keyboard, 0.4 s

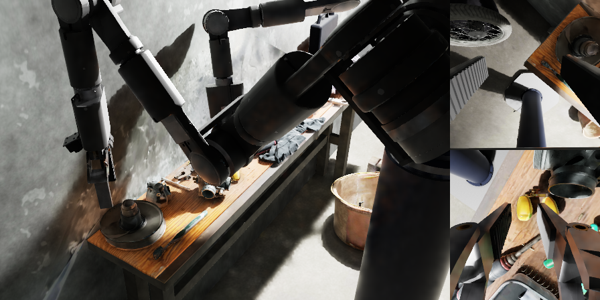R 18 716 1054, 12 96 -25, -99 12 0, 28. L -211 556 709, 5 100 -6, -12 6 99, 74. Camera 774, 0 55 84, 100 0 0

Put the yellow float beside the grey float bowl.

R> a1 f22 s4 z2
